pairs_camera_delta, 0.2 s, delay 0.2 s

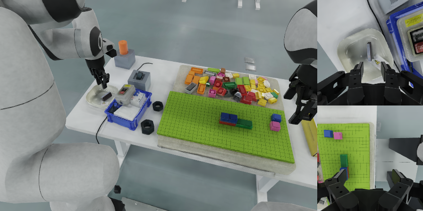R 358 9 551, -1 66 75, -26 72 -64, 85. L -260 -102 924, 0 67 74, 73 51 -46, 34. Camera 679, 0 -68 -74

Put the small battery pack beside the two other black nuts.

L: position x=+4 y=+26 z=+50 rotation rx=-0.5 ry=-1.8 rz=-1.9 grip=-1
